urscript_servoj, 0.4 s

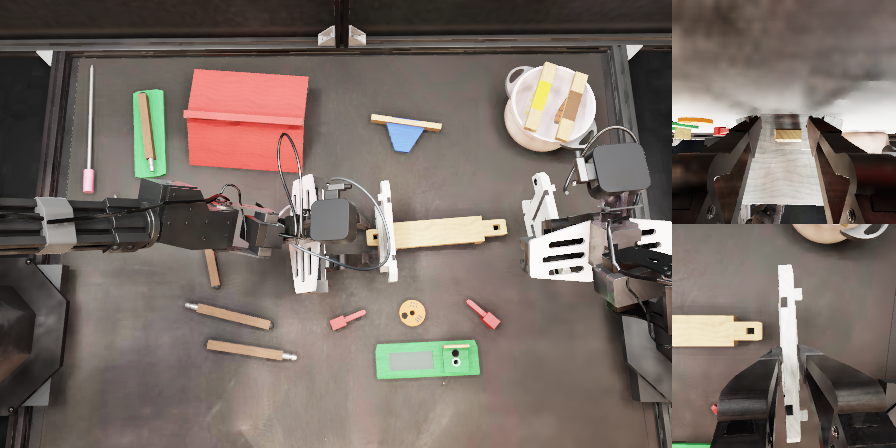R joints -5 -22 54 -36 56 98, 125 -261 107, 48 6 -88, 12 -99 0, 10. L joints 19 26 30 40 -23 -24, 123 -32 16, 1 -81 -58, 100 1 -1, 35. Camera 4 -1 705, 20 1 -98, -1 -100 -1
servoj([-0.0820, -0.3767, 0.9386, -0.6275, 0.9835, 1.7041]) # right
rq_move(213) # right
servoj([0.3339, 0.4584, 0.5309, 0.6913, -0.3989, -0.4219]) # left
rq_move(102) # left

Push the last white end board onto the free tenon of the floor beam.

servoj([-0.0692, -0.2532, 0.9113, -0.6722, 0.9658, 1.8712]) # right
rq_move(255) # right
rq_move(96) # left
